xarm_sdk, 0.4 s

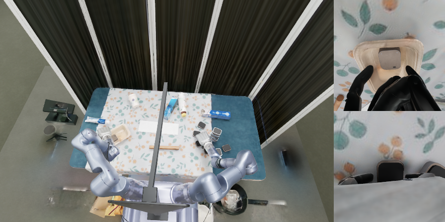R 391 -256 23, -7 19 -98, 93 37 0, 56, tips -15 86 129, -25 132 142, -30 80 93, -38 85 71, -52 85 59. L 369 403 66, 18 -29 -94, 83 55 -1, 54, tips 24 86 125, 42 132 138, 34 78 80, 43 82 63, 56 84 49. Camera -140 -34 1329, 52 3 -86, 7 -100 1
right.set_servo_cartesian([391.5, -255.8, 23.0, 179.8, -11.8, 111.8])
right.set_gripper_position(477)
right.move_thumb(-14.7, 85.8, 129.1)
right.move_index(-25.1, 131.9, 141.8)
right.move_middle(-29.5, 79.9, 93.5)
right.move_ring(-37.7, 84.9, 71.2)
right.move_little(-51.9, 84.8, 58.7)
left.set_servo_cartesian([369.3, 403.2, 66.2, -179.5, 19.8, 123.7])
left.set_gripper_position(459)
left.move_thumb(24.0, 85.9, 124.8)
left.move_index(41.6, 131.5, 137.7)
left.move_middle(34.1, 78.2, 80.1)
left.move_ring(43.4, 81.6, 63.4)
left.move_little(56.1, 83.6, 48.6)

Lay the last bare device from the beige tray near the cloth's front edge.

right.set_servo_cartesian([392.8, -256.5, 41.4, 179.6, -11.6, 111.8])
right.set_gripper_position(530)
right.move_thumb(-14.6, 86.4, 128.6)
right.move_index(-25.2, 131.2, 141.8)
left.set_servo_cartesian([376.3, 395.1, 45.7, -179.5, 11.2, 128.3])
left.set_gripper_position(507)
left.move_thumb(23.9, 86.2, 124.5)
left.move_index(41.7, 131.2, 137.7)
